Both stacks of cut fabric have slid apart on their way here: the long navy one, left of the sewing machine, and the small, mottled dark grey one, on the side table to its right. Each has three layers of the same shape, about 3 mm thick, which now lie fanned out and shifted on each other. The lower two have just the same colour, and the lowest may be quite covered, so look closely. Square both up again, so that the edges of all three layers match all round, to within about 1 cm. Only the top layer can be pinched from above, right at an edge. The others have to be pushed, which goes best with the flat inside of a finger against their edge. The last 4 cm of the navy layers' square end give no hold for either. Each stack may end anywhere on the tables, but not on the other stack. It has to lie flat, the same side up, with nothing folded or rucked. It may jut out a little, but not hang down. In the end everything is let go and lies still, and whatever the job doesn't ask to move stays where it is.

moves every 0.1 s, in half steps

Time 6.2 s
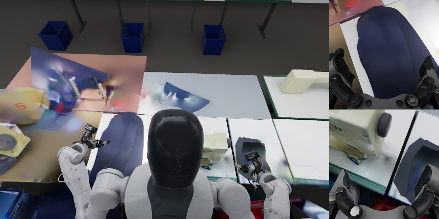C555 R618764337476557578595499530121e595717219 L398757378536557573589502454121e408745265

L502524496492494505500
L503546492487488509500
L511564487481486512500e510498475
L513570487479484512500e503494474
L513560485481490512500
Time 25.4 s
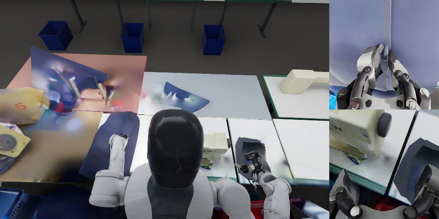C555 R618764337476557578595499530121e595717219 L413820371481598507592520467008e430755289

L506502499e512502499
L494498499e488498497
L504500500e514502499
L496500500e488498497
L506502501e512502499
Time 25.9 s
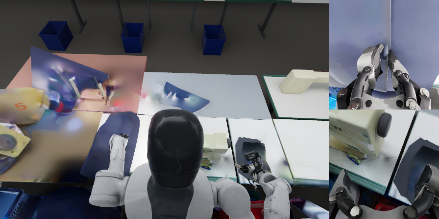C555 R618764337476557578595499530121e595717219 L413820371481598507592520467008e430755289

L496498500e486498497
L504500500e514502499
L494500499e488498497
L506502499e514502499
L496500498e488498497
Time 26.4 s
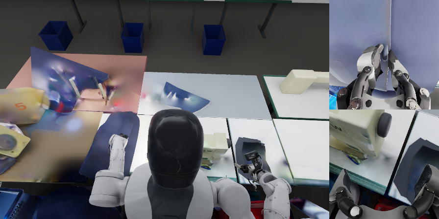C555 R618764337476557578595499530121e595717219 L412820371480598507592521466008e430755289

L506502499e514502499
L494498499e486498497
L504500500e512502499
L494500499e488498497
L506502499e514502499
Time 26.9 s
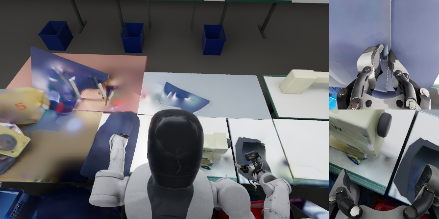C555 R618764337476557578595499530121e595717219 L413820371481598507592520467008e430755289

Le488498497
L506500499e512502501
L496500498e486498497
L504502500e514502501
L494500501e488498499
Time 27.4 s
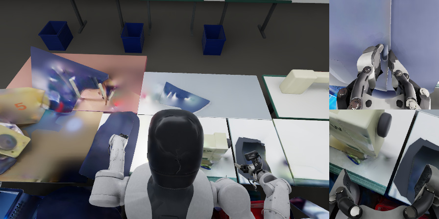C555 R618764337476557578595499530121e595717219 L413820371481598507592520467008e431755289

L506500501e512502501
L496498500e486498497
L504500500e514502499
L494500499
L506502499
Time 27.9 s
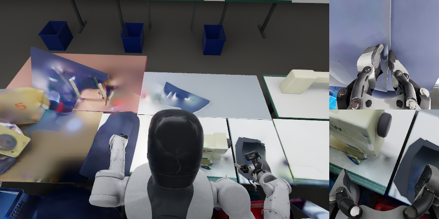C555 R618764337476557578595499530121e595717219 L413820371481598507592520467008e432755289

hold
hold
hold
hold
hold
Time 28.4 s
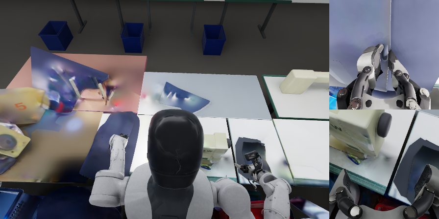C555 R618764337476557578595499530121e595717219 L413820371481598507592520467008e432755289

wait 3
L500496500
L500492500
L504494502
L508498501
L516500502502496500493
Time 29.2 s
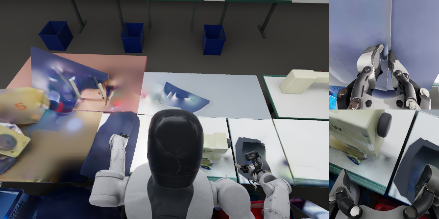C555 R618764337476557578595499530121e595717219 L414819371481598507592521468008e433755289

L522500504e528502501
L533500505502494500493e537502504
L537500506502492498493
L539498506502492498493
L541500506502492498493
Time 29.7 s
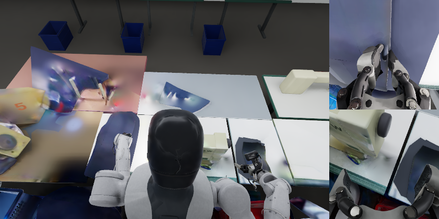C555 R618764337476557578595499530121e595717219 L421819373480598507594521474008e440756290

L545500508502492498493
L545500508502492500493
L547500507502492500493
L543502506502492498493
L526502503e532496503
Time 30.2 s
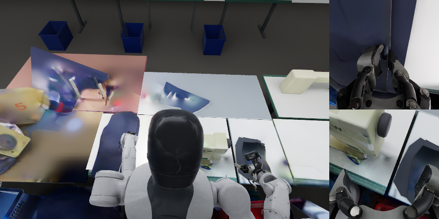C555 R618764337476557578595499530121e595717219 L431819375480598508596521481008e447755291

L522502502500498500493e532496503
L524502502500494500493
L524500504
L516500502
L512500501502498500493
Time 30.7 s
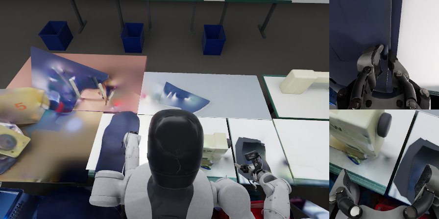C555 R618764337476557578595499530121e595717219 L435819375480598508597521484008e452755292

L512502501
L516502500500498500493
L514502499
L512502501500498498493
L510504501
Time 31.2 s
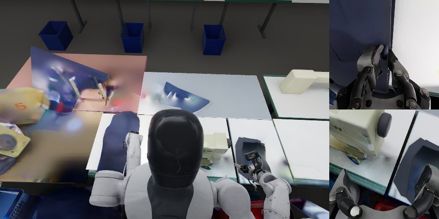C555 R618764337476557578595499530121e595717219 L438819376480598508597521486008e453754292

L506504499
L504504500
hold
hold
hold
hold
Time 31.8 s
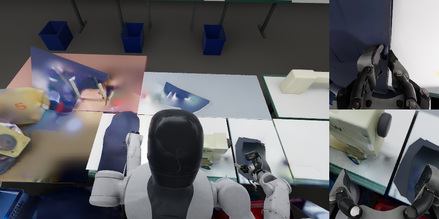C555 R618764337476557578595499530121e595717219 L439819376481598508597520486008e454754292

L502500500500500500517
L502500500500500500517
L500500500500500500513
hold
hold
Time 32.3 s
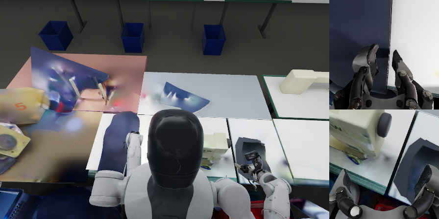C555 R618764337476557578595499530121e595717219 L439819376481598508597520487023e454754291

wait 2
L500486500512500499500
L500472500524500498500
L489462495524504496500
L482458496520508496500
L462448500522508498515
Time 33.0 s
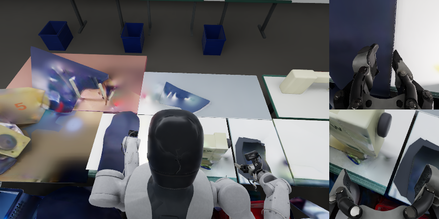C555 R618764337476557578595499530121e595717219 L438812377484596524597520487023e453755283

L449444497522508498515
L439444494520508498534
L437446494518508498526e454500462
L433448494518508498540e455498466
L433448494518508500527
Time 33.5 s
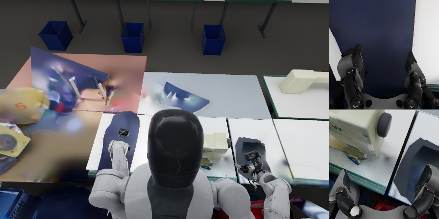C555 R618764337476557578595499530121e595717219 L424797377490589544596520481078e444755273

L433448494518506500539
L435448494518508498526
L449462495514506499525
L461474494510502501512
L482488496504500502507
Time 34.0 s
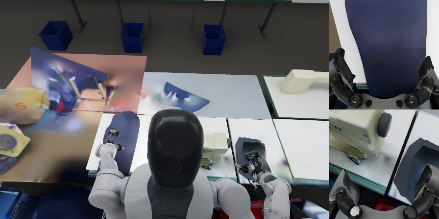C555 R618764337476557578595499530121e595717219 L412787376494583555595521479120e438754269

L490496497
hold
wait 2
R508508501498504498500
R518516504496506498500
R521520506494506497500
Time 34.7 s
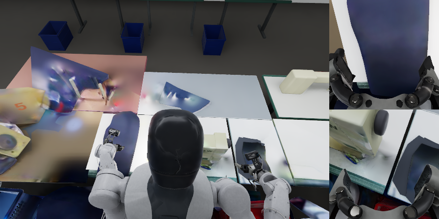C555 R620766337479559578596498528121e596717220 L412787376493583555595521479120e438754269

R523522506494508497500e521488508
R515516505496506498500e518484504
R514520501494504499500
R518520504494506497500
R523522506494506497500
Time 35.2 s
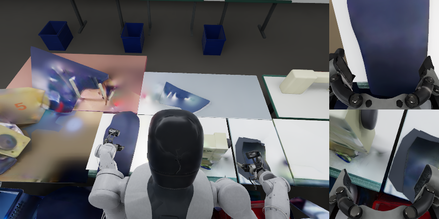C555 R625770338485563576597497522121e600716221 L412787376493583555595521479120e438754269

R521520506496506496500
R523522506494508497500
R521522506494508499500
R521520506496506498500
R521520506494506497500
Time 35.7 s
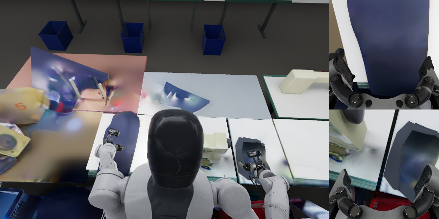C555 R631775340491567574599496516121e602717224 L412787376493583555595522479120e438754269

R523520506494508497500
R521520508494508497500
R523522506494508497500
R521520508496506496500
R521520506494508497500
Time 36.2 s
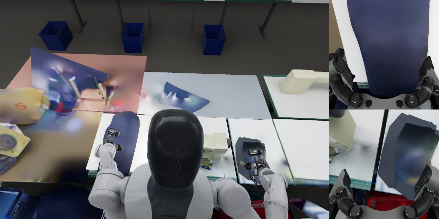C555 R636781341498571570599493509121e605718227 L412787376493583555595522479120e438754269

R521520506494508497500
R515514507
R517514504496504498500
R521518506494506497500
R521520506494508497500
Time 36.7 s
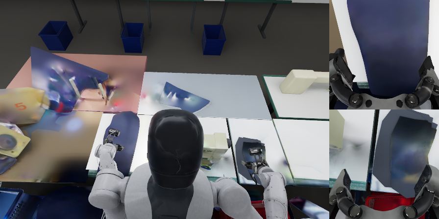C555 R640784342503574567599491505121e607719229 L412787376493583555595522479120e438754269

R521520506494508497500
R521520506494508497500
R521520508496508496500
R521522508496508496500
R515514505
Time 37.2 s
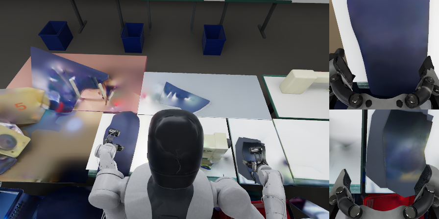C555 R646790343511577563599488498121e610721233 L412787376493583555595522479120e438754269

R515512505496504498500
R519516506494506499500
R521520508494508497500
R521520508494508497500
R521522506494506497500
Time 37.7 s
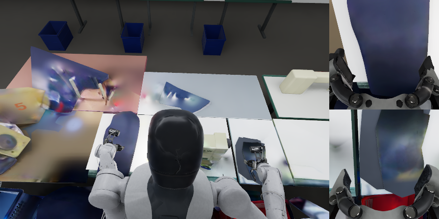C555 R650794344516580559599486493121e612722237 L412787376493583555595522479120e438754269

R523520508494506497500
R523520508494508497500
R523518508494508497500
R521520508494508497500
R523520508494508497500
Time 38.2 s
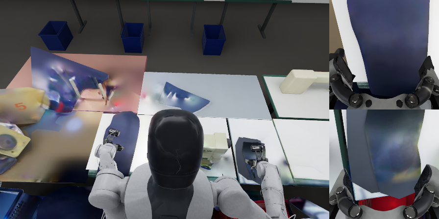C555 R656799346522582553598483487121e615723242 L412787376493583555595522479120e438754269

R521520508494508497500
R523518508494508497500
R521518508494506497500
R521518508496506496500
R521518508496508496500
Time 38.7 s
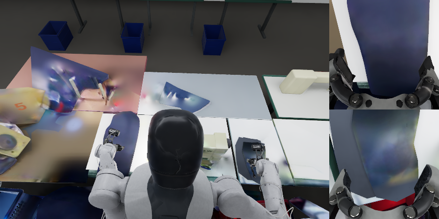C555 R661805347528584546596479481121e618724249 L412787376493583555595522479120e438754269

R521518508494508497500
R521518508494506497500
R519516508496506496500
R517514506496506496500
R515512507496506496500
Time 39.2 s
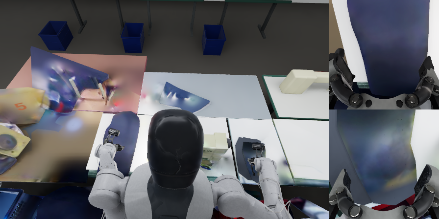C555 R666809348533585540594475477121e619726254 L412787376493583555595522479120e438754269

R515510505496506498500
R513510505
R508506503
R506506503498502498500
R509506505
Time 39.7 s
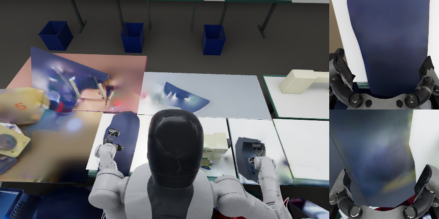C555 R668811349535586538593474475121e620727257 L412787376493583555595522479120e438754269

R509508505498502498500
R508506503
R508506503498504498500
R508506501
R506506503
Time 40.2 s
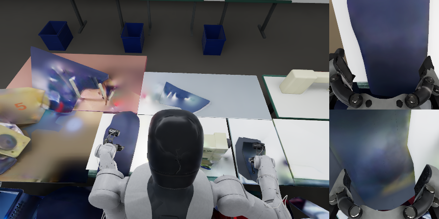C555 R670813350536586535592472473121e620728260 L412787376493583555595522479120e438754269

R506508501498502500500
R506508503498504498500
R506508503
R504508504
R506508501
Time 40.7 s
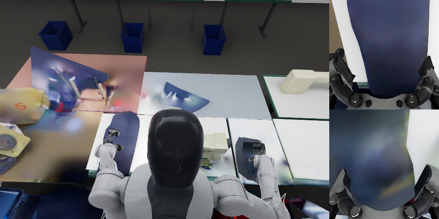C555 R671815350538586534591471472121e619729262 L412787376493583555595522479120e438754269

R506508503498502500500
R504506502
hold
hold
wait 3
R500504500
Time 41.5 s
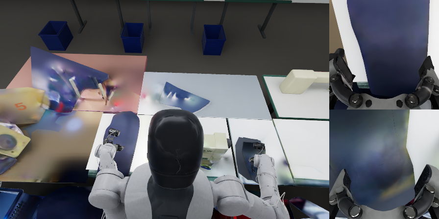C555 R672816350538587533591471471121e619730263 L412787376493583555595522479120e438754269

R500508500
R500506500
R500506502
R500508502
R498506502
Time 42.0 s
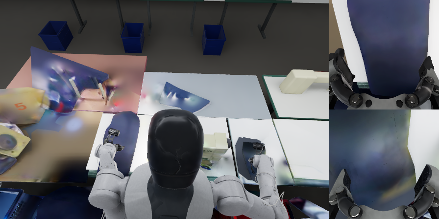C555 R672817350538587532591471471121e619731264 L412787376493583555595522479120e438754269

R498506502
R498508502
R498506502
R498506502
R500506502
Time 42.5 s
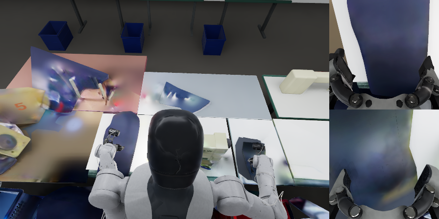C555 R672819350538587532591471471121e618732265 L412787376493583555595522479120e438754269

R500506500
R498506502
R498508502
R498506502
R500500500
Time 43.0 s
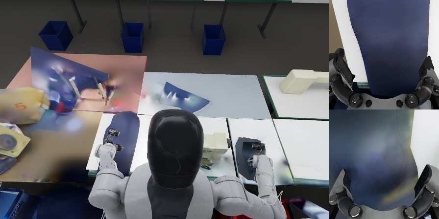C555 R672820351538586533591471471121e618732265 L412787376493583555595522479120e438754269

hold
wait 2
R500492500
R500484500
R488484501
R476490500
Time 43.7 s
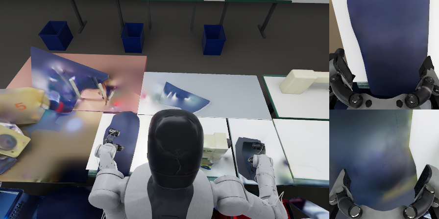C555 R671818351538587532591471471121e618731264 L412787376493583555595522479120e438754269

R474496501
R472498499
R472500499
R468502499
R468500499
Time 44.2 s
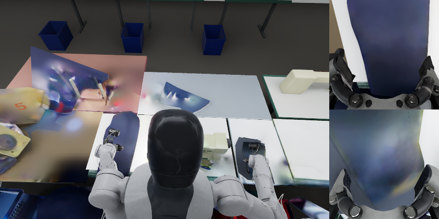C555 R664817350538587532591471471121e617732261 L412787376493583555595522479120e438754269

R468500499
R470500501
R470500499
R468500499
R468502499
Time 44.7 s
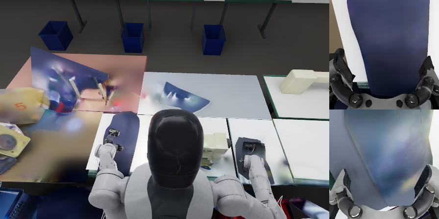C555 R657817350538587533591471471121e616732259 L412787376493583555595522479120e438754269

R468502499
R468502499
R470502499
R468500499
R468500499
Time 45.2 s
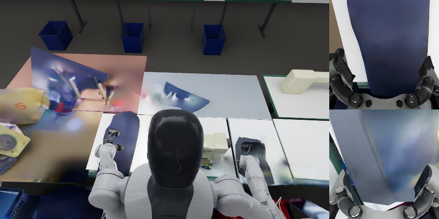C555 R650817350538586533591471471121e615733258 L412787376493583555595522479120e438754269

R472502499
R484502500
R494502499
R498506500
R498512500
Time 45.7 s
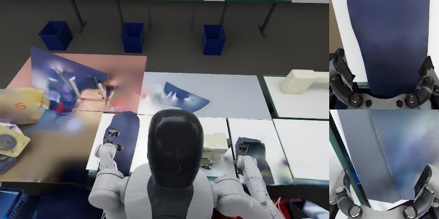C555 R647818350538587532591471471121e614734257 L412787376493583555595522479120e438754269

R500518500
R500518502
R504512502
R508506503
R514500503
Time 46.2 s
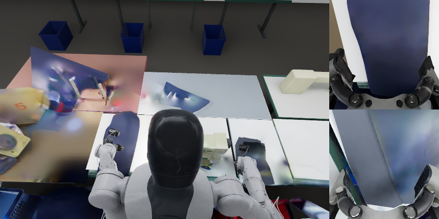C555 R648821349538587532591471471121e614735258 L412787376493583555595522479120e438754269

R516500502
R518498502
R518496502
R516496502
R516496502
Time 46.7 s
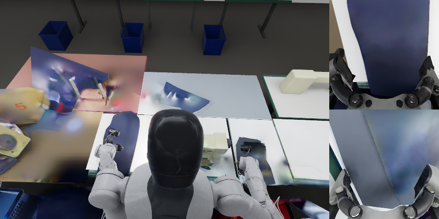C555 R651822349538587532591471471121e614735258 L412787376493583555595522479120e438754269

R514498503
R514498503
R512496503
R512496501
R512498503
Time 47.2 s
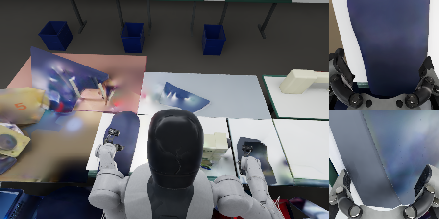C555 R654822349538587532591471471121e614734259 L412787376493583555595522479120e438754269

R514498503
R512498503
R512496501
R512496501
R512498501
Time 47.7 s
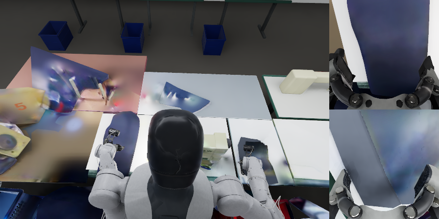C555 R656822349538587532591471471121e615734259 L412787376493583555595522479120e438754269

R510498501
R506498503
R504498504
R502498504
R502498504
R502498504
